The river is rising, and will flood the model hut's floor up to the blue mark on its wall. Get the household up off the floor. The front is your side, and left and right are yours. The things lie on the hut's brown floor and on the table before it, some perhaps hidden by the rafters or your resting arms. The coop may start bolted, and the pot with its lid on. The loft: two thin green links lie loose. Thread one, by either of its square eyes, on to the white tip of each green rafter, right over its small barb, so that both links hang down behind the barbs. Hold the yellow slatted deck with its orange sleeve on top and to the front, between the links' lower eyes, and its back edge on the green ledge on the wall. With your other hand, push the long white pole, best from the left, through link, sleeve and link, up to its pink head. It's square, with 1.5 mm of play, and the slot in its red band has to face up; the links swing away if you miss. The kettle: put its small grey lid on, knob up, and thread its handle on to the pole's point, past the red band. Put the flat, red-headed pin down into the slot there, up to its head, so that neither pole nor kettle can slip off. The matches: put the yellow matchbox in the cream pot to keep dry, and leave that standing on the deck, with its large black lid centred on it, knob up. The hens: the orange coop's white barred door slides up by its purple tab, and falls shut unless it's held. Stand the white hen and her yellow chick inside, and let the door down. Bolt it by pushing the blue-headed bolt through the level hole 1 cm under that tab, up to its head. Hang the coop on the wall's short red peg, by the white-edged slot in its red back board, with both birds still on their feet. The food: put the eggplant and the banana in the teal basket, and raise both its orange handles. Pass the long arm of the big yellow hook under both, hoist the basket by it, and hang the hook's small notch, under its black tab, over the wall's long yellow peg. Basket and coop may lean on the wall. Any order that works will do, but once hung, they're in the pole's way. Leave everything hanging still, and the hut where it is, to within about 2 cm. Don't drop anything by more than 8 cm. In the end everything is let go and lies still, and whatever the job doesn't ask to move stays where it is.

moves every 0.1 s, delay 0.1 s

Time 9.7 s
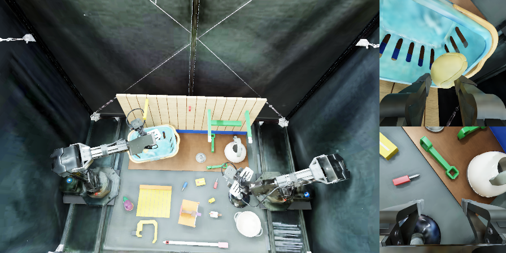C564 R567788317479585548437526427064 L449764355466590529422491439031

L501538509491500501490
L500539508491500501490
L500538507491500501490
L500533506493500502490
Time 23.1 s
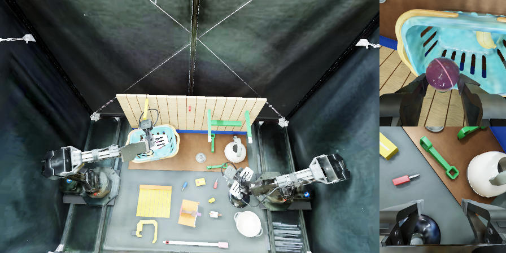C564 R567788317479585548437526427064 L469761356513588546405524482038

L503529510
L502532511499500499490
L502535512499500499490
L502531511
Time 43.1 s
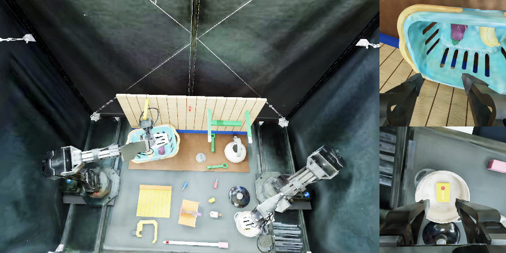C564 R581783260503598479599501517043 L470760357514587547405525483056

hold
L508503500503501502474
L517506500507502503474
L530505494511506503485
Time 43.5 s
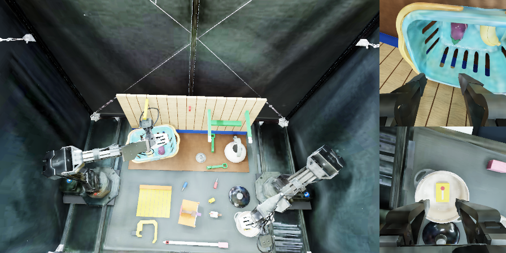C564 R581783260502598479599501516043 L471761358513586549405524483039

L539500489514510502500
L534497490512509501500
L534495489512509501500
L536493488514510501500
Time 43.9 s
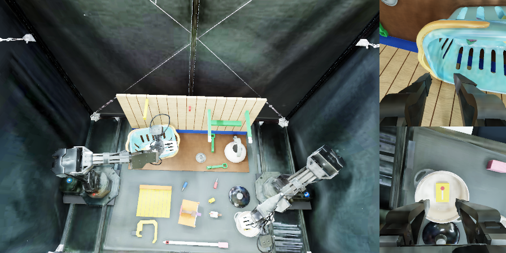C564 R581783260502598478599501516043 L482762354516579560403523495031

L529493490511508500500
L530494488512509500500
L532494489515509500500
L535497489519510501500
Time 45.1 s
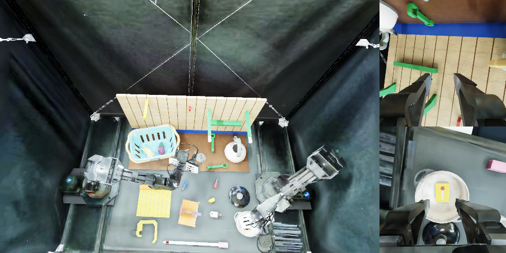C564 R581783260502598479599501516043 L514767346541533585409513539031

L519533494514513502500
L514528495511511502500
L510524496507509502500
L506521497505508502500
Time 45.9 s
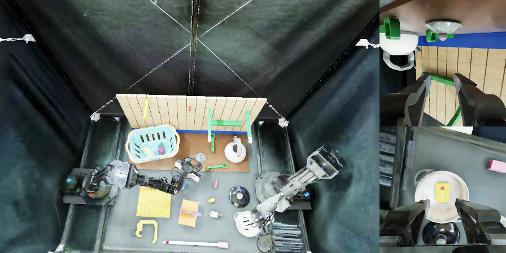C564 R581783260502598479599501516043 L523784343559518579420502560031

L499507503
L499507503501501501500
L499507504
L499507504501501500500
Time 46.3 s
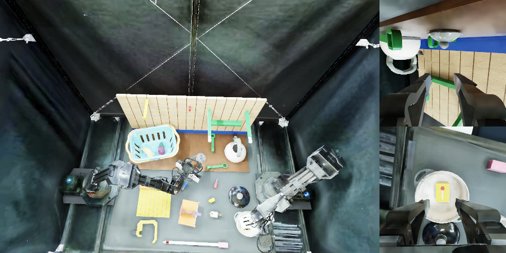C564 R581783260502598479599501516043 L524787343561518577421500562031

L499505503
L498501503
L497499502
L497499502
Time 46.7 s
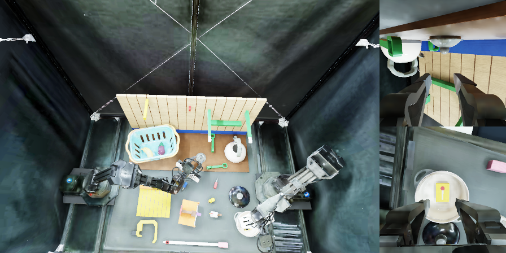C564 R581783260502598478599501516043 L524789344562518577422500563031

L497498502
L497498502
L497498502
L498498502
L499498501
L500497501
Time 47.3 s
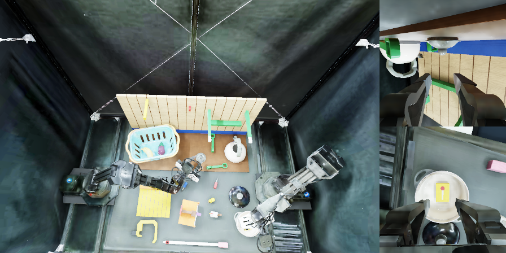C564 R581783260502598478599501516043 L523789344561518577422499562031

L501497500
L501497500
L501498500
L501498500
L501498500
hold
L501498500
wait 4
L505508504
L512525514
L514535518
L508528513
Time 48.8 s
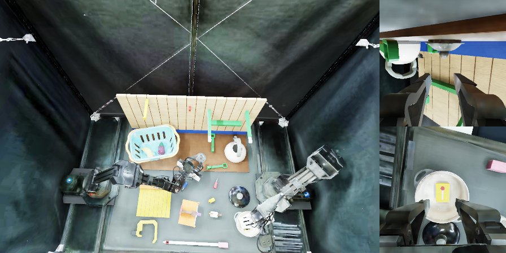C564 R581783260502598478599501516043 L526792347562516577422501562031

L503516504
L502509498
L501508498
L501508497
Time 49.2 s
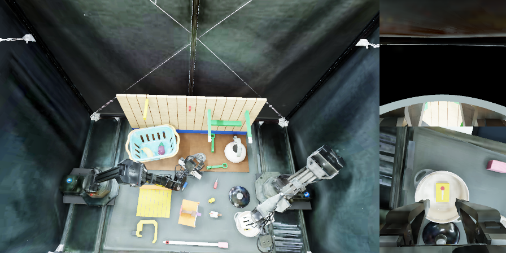C564 R581783260502598478599501516043 L527796349561517577422500562031

L501505498
L500503499
L500502498
L500501498
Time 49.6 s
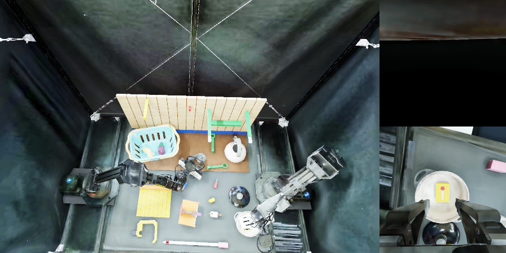C564 R581783260502598478599501516043 L527797349561517577422500562031

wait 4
L500500500500501500469
L500500500500501500469
L499500500500500501483
L499500501500500501487
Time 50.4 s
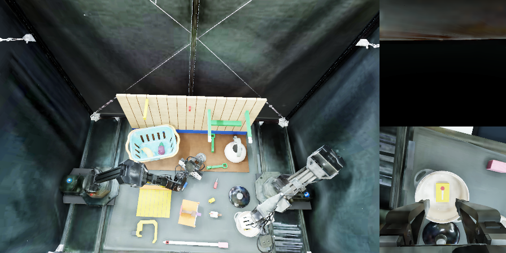C564 R581783260502598478599501516043 L527797349562517577422500563014

L500500500500500500487
L499500501501500500487
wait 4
L496494497
L494489493
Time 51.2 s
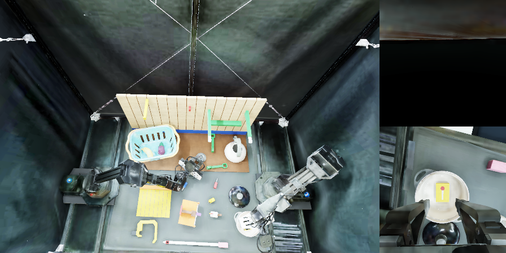C564 R581783260502598478599501516043 L527797349562517577422500563014

L493482490
L493477488
L498472490501501502490
L502470493501501504490
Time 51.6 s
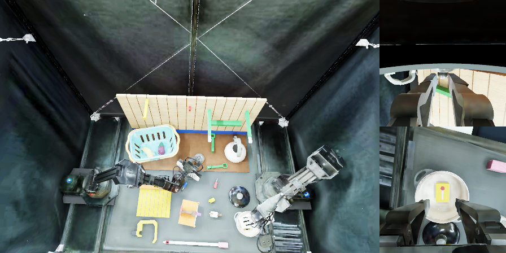C564 R581783260502598478599501516043 L524793346561518577422498563014

L515468496503503507490
L528465497504505508490
L539468498503507504490
L543471499502508499490
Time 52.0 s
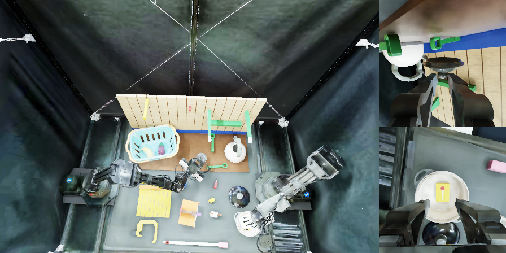C564 R581783260502598478599501516043 L530786344563521575426486566014

L540477503501508497490
L541484505501510494490
L542488506500513492490
L534490505500510493490
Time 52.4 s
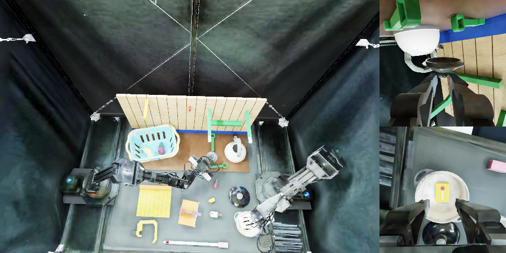C564 R581783260502598478599501516043 L543780344572518567434488574014

L530490508500512493490
L532489507498515491490
L529489512497516493490
L524489516497516495490
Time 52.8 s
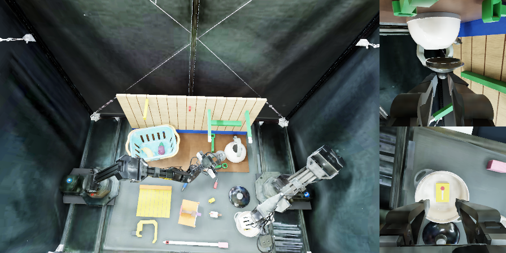C564 R581783260502598478599501516043 L554778345583513554446496584014

L517491520498514499490
L512492521499513501490
L507492515500508501490
L506493514500505502490
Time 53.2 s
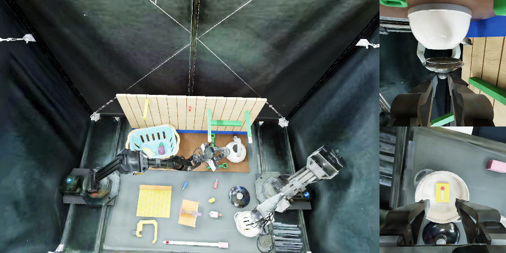C564 R581783260502598478599501516043 L559778351591514539461500592014

L508492512500504502490
L508493512500504502490
L506493513
L507492510
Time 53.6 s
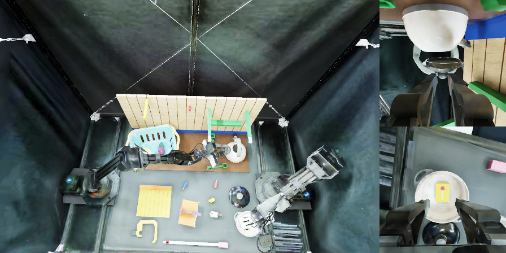C564 R581783260502598478599501516043 L561778354592518534466499594014

L509493506
L509492503
L510493502
L511491503
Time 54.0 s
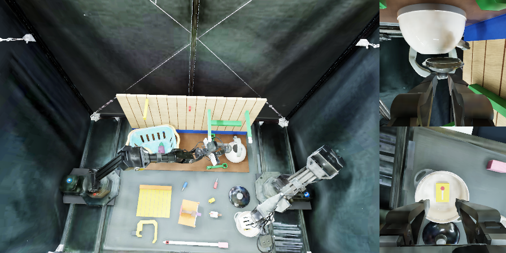C564 R581783260502598478599501516043 L562779356592519533466499594014

L510491501
L507491500
L505491499
L504491500
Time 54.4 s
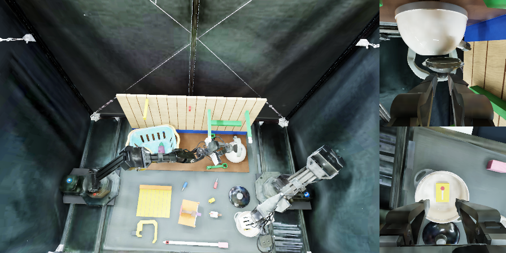C564 R581783260502598478599501516043 L564779356592519534466499594014

L504490500
L504490500
L503492500
L501495499
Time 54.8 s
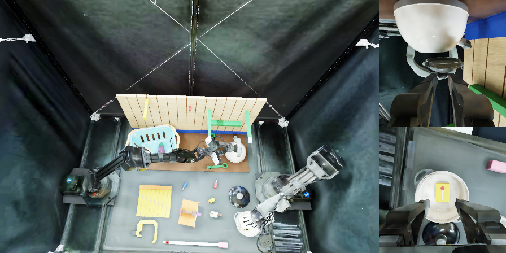C564 R581783260502598478599501516043 L565778357592518534466499594014

L501497499
L501497499
L500496500
L500498500
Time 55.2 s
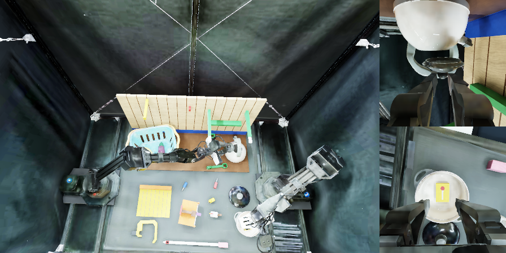C564 R581783260502598478599501516043 L565777357593517534466499594014

hold
L507500500
L514502501
L518506500
L519508499500501500490
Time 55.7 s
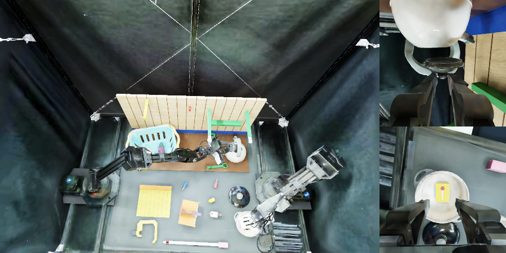C564 R581783260502598478599501516043 L568776357593517534466499594014

L517508500
L515506500
L512506499
L511506500
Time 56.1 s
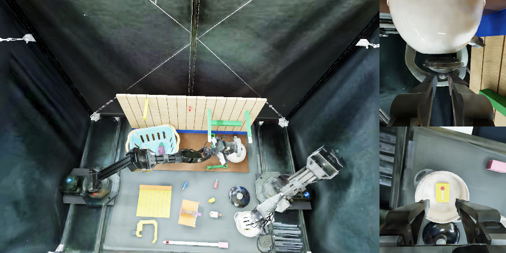C564 R581783260502598478599501516043 L574778357593516533467498594014

L507506499
L506506499
L507504500
L506505499
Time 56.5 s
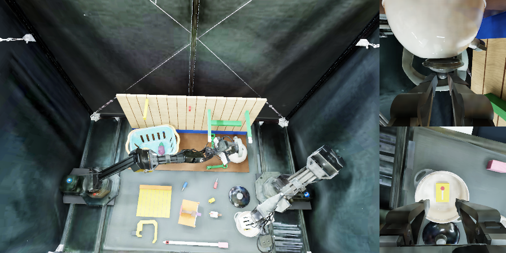C564 R581783260502598478599501516043 L577779357593516533466499594014

L504505500
L504506499
L503508499
L502508499
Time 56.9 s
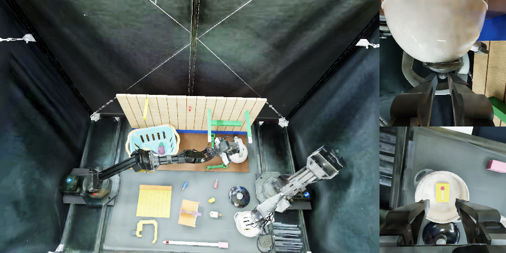C564 R581783260502598478599501516043 L578780357593516533466499594014

L500507499
L500506498
L500506498
L499507499
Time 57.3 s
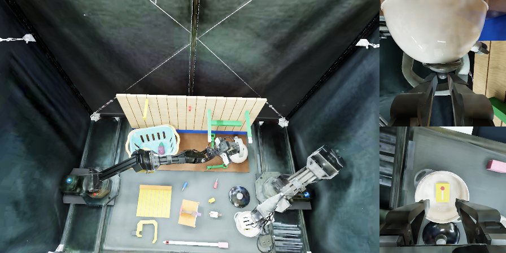C564 R581783260502598478599501516043 L578780357593516533466498594014

L499507499
L499508499
L500506499
L499505500
L499505500
L499507500
L500505499
L500505499
L499504500
L499504500
L499504500
L500504499
L500504499
L500504499
L499504500
L499504500
L500503500
L500503500
L499504500
L502502500499499500490
L504499499
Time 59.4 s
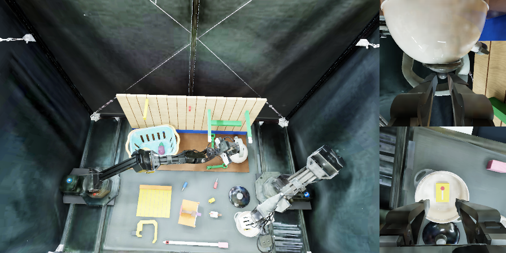C564 R581783260502598478599501516043 L579780357593515534466499594014

L505499499500498500490
L506499499
L505502498
L503502499
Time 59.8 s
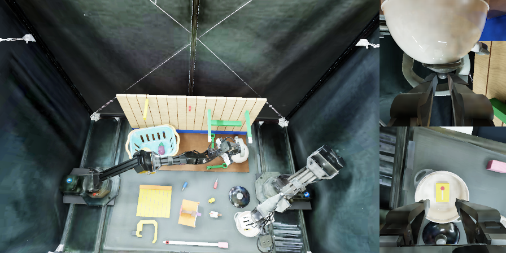C564 R581783260502598478599501516043 L580780357592515536464499593014

L502504498
L501506499
L501505499
L500506499
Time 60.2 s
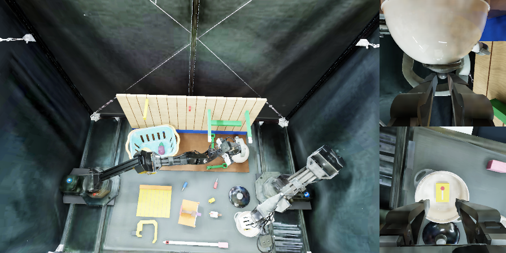C564 R581783260502598478599501516043 L581780357592515536464499593014

L500506499
L500505499
L500506499
L500505499
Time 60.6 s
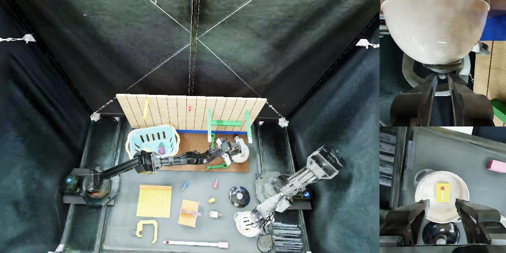C564 R581783260502598478599501516043 L581780357592514536464499593014

L500506499
L500506499
L500504499
L500504499
L500504499
L500504499
L500505499
L502503499
L504500499
L505500498
L506500498
L505501498
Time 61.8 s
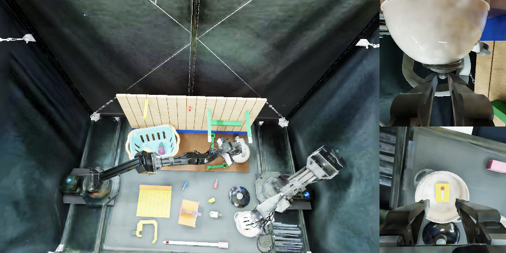C564 R581783260502598478599501516043 L582780357592515536464498593014

L503502499
L502505499
L501507498
L500507498
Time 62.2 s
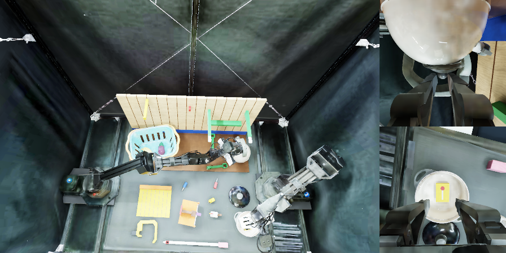C564 R581783260502598478599501516043 L583780357592515536464498593014

L500505498
L500506499
L500505499
L500506499
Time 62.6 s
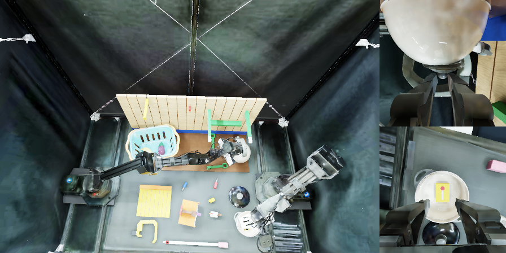C564 R581783260502598478599501516043 L583780357592514536464498593014

L500506498
L500506499
L500506498
L500506499
L500507498
L500506498
L500507498
L500507498
L499505499
L499506499
L501503499499499501490
L503500498499498501490
L504501498498498501490
L505499499498498500490
L504502499
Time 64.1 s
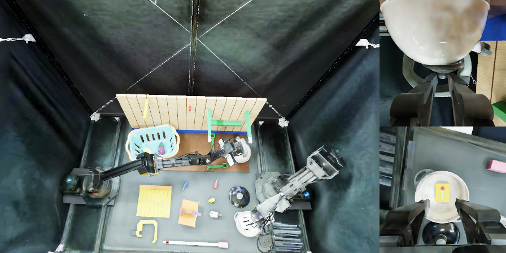C564 R581783260502598478599501516043 L584780357591515538462497592014

L503503499
L502505500
L501506500
L500507499
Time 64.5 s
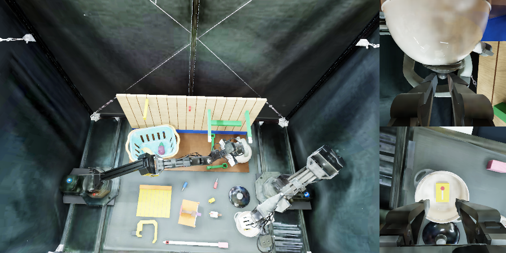C564 R581783260502598478599501516043 L585780357591515539461498592014

L499507500
L500506499
L500506500
L499505500
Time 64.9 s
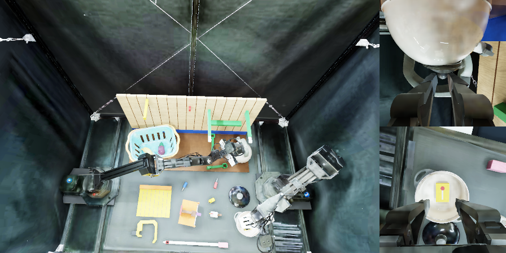C564 R581783260502598478599501516043 L585780357591515539461498592014

L499506500
L499506500
L499506500
L499506500
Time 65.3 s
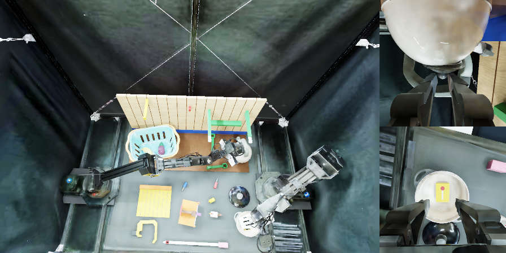C564 R581783260502598478599501516043 L585780357591515539461498592014

L499506500
L499505500
L499506500
L499505500
L499505500
L499502500
L499499500
L499497500
L500494500
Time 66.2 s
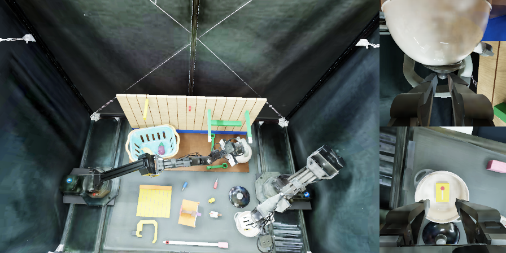C564 R581783260502598478599501516043 L585780357591515539461498592014

L500494500
L499496500
L500496500
L500495500
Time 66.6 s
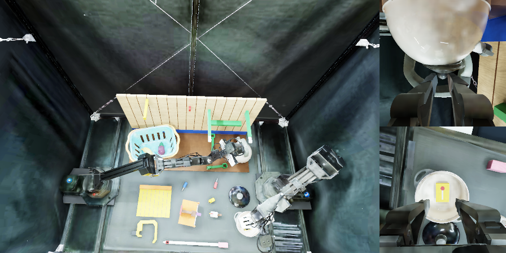C564 R581783260502598478599501516043 L585780357591516538461498592014

L500496500
L500495500
L500496500
L500495500
L500496500
L500496500
L500497500
L500495500
L500497500
L500496500
L500496500
L500495500
L500496500
L500495500
L500497500
L500495500
L500496500
L500495500
L500497500
L500497500
L500496500
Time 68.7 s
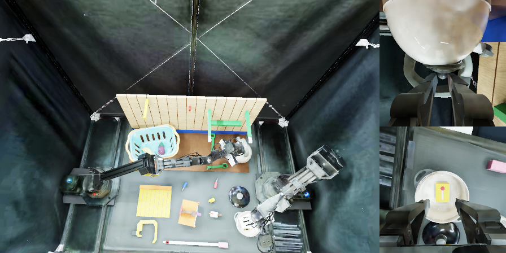C564 R581783260502598478599501516043 L585780357591516538461499592014

L500496500
L500497500
L500497500
L500496499
L500496500
L500497500
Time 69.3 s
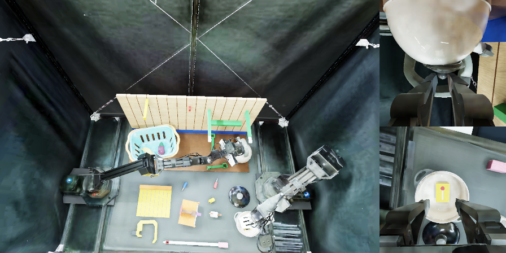C564 R581783260502598478599501516043 L585780357591517538461499592014

L500497500
L500498502
L500498500
L500497500
hold
L500498500
L500496500
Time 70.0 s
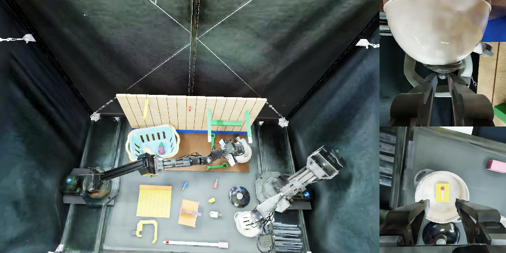C564 R581783260502598478599501516043 L585780357591517538461499592014

L500495500
L502495500
L504495499
L506495499
L507496499
